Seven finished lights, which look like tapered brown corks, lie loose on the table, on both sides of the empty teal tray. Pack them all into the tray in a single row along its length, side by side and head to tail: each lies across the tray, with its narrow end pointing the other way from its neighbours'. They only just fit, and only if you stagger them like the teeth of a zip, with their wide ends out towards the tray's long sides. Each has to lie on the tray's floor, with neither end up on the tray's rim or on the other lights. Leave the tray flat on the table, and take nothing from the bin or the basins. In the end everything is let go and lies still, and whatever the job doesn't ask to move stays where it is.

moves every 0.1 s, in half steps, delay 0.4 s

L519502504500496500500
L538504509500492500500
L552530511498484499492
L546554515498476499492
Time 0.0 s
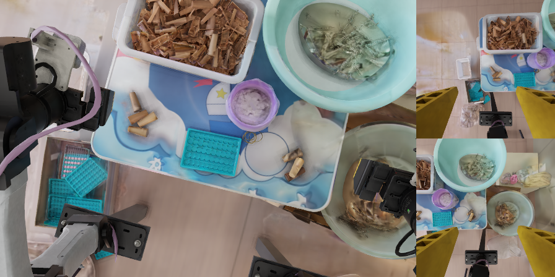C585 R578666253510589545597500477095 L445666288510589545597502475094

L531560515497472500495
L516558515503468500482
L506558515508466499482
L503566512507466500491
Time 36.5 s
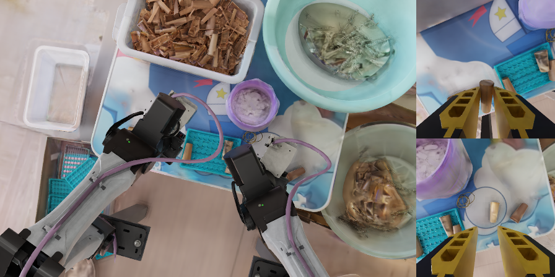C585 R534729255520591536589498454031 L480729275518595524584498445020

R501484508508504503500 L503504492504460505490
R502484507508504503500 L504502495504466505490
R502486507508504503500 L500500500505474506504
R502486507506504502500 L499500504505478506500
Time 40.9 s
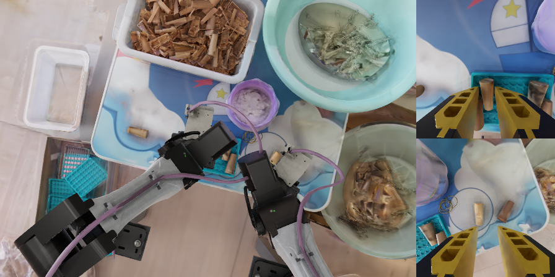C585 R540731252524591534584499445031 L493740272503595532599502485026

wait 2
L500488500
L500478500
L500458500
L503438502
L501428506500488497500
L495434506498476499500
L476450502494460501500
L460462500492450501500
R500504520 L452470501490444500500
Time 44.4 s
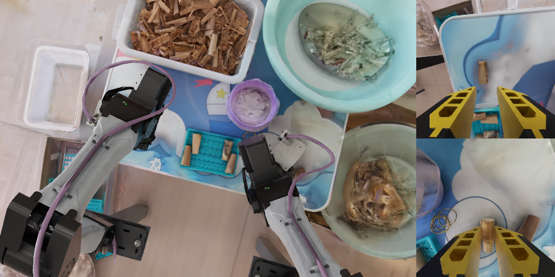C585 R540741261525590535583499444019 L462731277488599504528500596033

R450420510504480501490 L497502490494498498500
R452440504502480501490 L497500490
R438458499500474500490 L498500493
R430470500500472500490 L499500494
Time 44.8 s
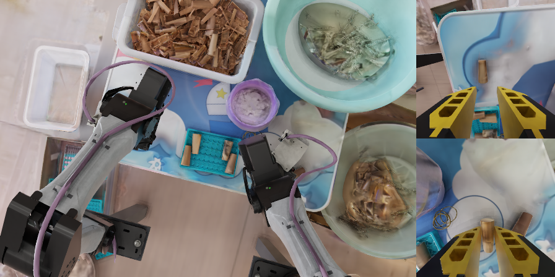C585 R540737260525591533583498444019 L462732277490599503527500596033

R418474504500470500490
R413480510502468501490
R423490510500472500490
R432496507500476500490
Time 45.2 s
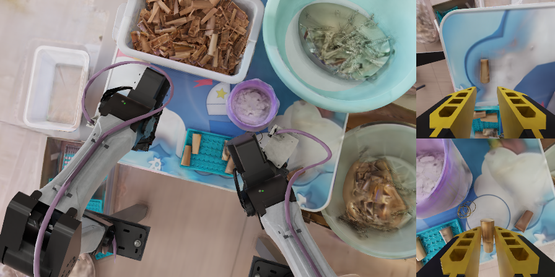C585 R533730261520591536588499453019 L462732276491600501526502597033

R441494509502480501490
R453490510503484502490
R459490512505488504490
R462492511505490504490
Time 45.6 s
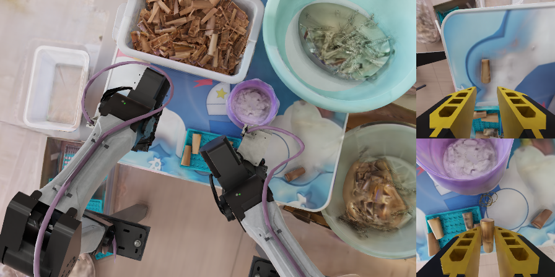C585 R520729262515591538595498468019 L462732275490600500526502597033

R462494511505490504490
R463494513505490504490
R466492512505492504490
R465492514506492505490
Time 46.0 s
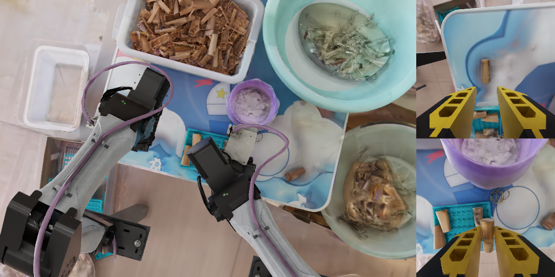C585 R515730262512592538597497475019 L462732275490600500526502597033

R466492512506492505490
R470490513505494504490
R476488512505496504490
R480488510505496504490
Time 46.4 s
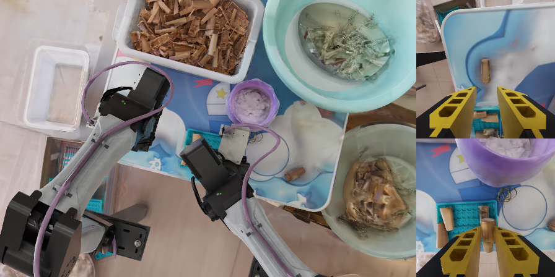C585 R512731262511592538598497479019 L462732275490600500526502597033

R483486510505496504490
R484488508505496504490
R484488508505498504490
R485488506
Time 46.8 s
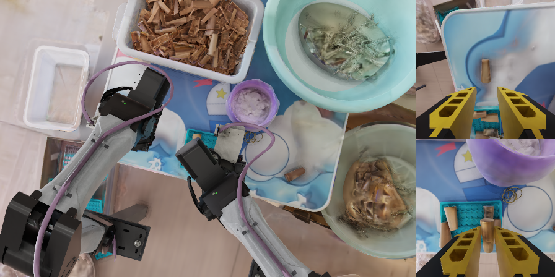C585 R510732262510592539598497481019 L462732275490600500526502597033

R490490507
R495494504
hold
hold
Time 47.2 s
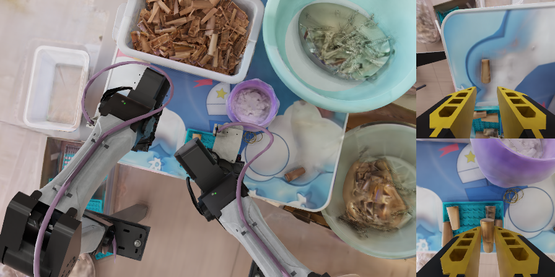C585 R509731263509591540598498482019 L462732275490600500526502597033

hold
R486504515
R473508530503502500490
R471526533
R478542526
R493546512
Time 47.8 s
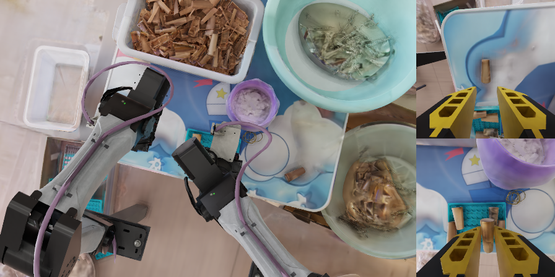C585 R507730264508591541598499483019 L462732275490600500526502597033

R498538509
R501528506
R504526501
R508524496
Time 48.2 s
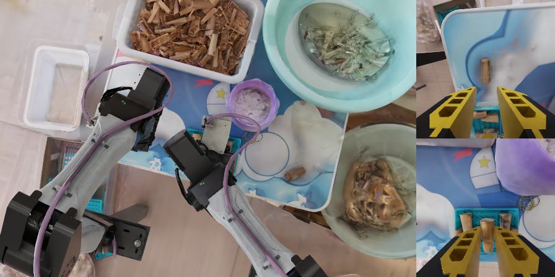C585 R503734268508591541599499483019 L462732275490600500526502597033

R513522492
R513518492
R514518491499502494490
R514518491499502494490
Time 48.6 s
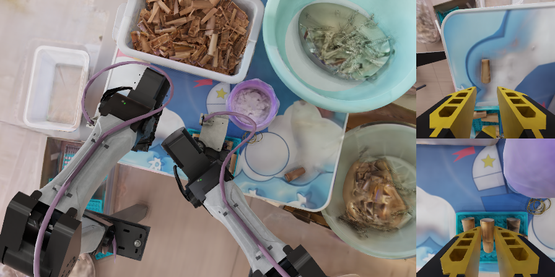C585 R501737270506590543599501483019 L462732275490600500526502597033

R516518489498502493490
R513514492499502494514
R510508497500502497507
R506504499
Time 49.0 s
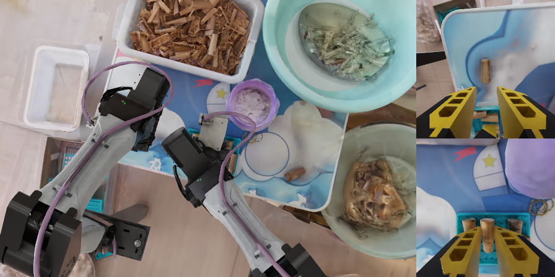C585 R501738270506590543599502483019 L462732275490600500526502597033

hold
hold
hold
hold
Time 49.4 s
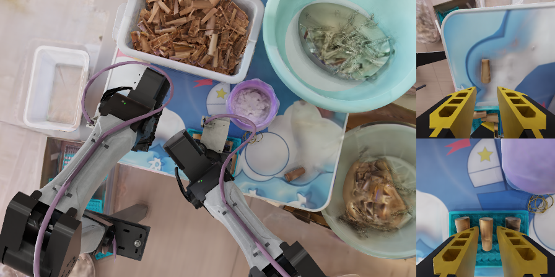C585 R503740269508590542598500483027 L462732275490600500526502597033

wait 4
R500488500
R500476500
R500458500
R499438502
R512422497500512503500
R531416488498524503500
R556430474494536505500 L497512500502500507500
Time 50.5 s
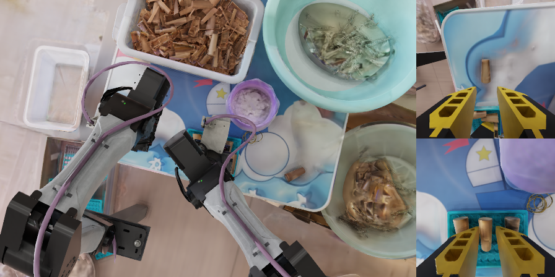C585 R503740268509591542598499482026 L462732275490600500526502597033

R575446466489544504500 L494524498503500512500
R587464460486550505500 L493536500505498516500
R585474456485550506500 L496542502505498516500
R581484451484550508506 L497538508507496510500
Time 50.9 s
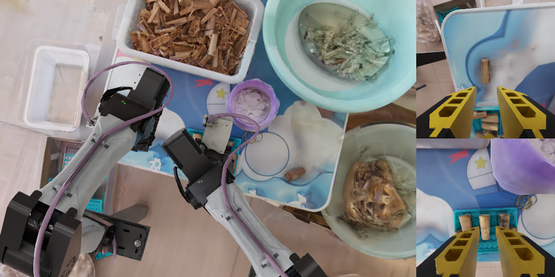C585 R504732267510591540597499477026 L462732275490600501526502597033

R577488447483550510506 L499534512508496506500
R572492446483550512505 L499526512506494502500
R569492447484550515500 L502520511506496502500
R569496447485550516500 L503512510506496499500
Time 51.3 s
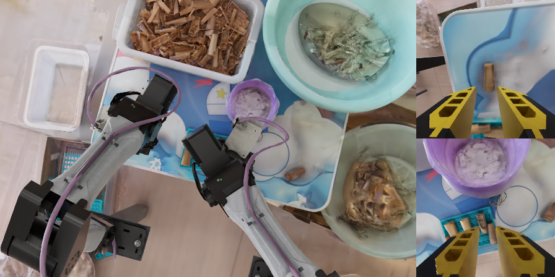C585 R517727265518593533589500454027 L461737274482598500527504596033

R569496447487550518500 L502506507
R568502446487548518500 L502502504
R568506446489546519500
R555514453490538517500
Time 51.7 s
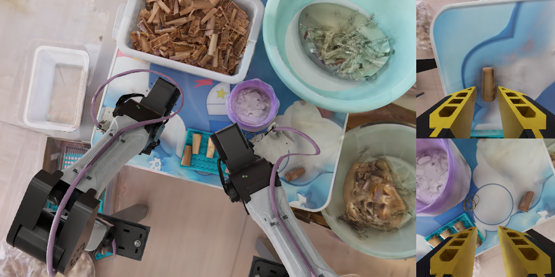C585 R530727259522595522573499432033 L460742274480598502527503596033

R540518460492532517500
R516512475495518514500 L500500500500498500491
R501502486500508510500 L500500500500500500491
R491492496501502508500 L500500500499500502494
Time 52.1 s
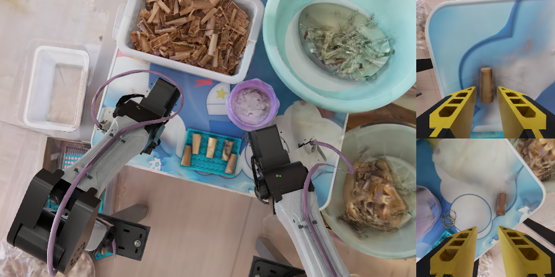C585 R543729253521597512552499415033 L460742275481598503526502597033

R491490496502502507500
R492490494502500507500
R492490494502500507500
R493492492 L500498500500500500487
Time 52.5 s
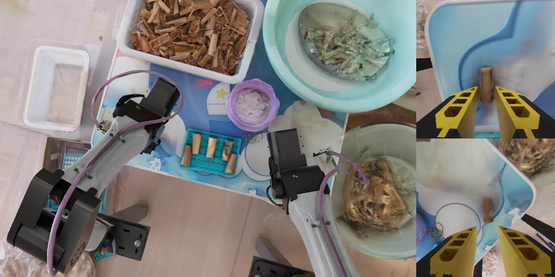C585 R547732250519598506543498410033 L460742275481598503525502597025

R496496492 L500498500500500500487
R498500493 L500498500500500500492
R500502493 L500498500500500500492
R501502496 L500498500500500500492
